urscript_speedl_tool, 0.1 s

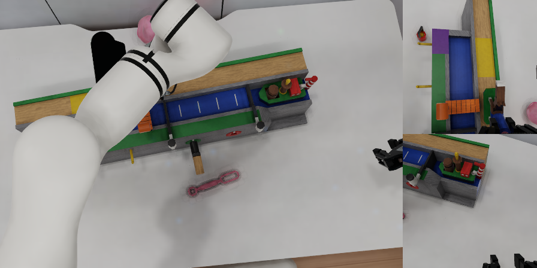R 346 761 169, -18 94 29, 86 0 51, 29. L -100 742 294, -25 95 17, -18 -22 96, 17. Camera 932, 0 97 25, 100 0 0

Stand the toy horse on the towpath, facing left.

speedl(in_tool([0.000, 0.000, 0.000, 0.00, 0.00, 0.00]), a=5) # right
rq_move(139) # right
speedl(in_tool([-0.084, -0.002, -0.018, -0.05, -0.22, 0.03]), a=5) # left
rq_move(255) # left
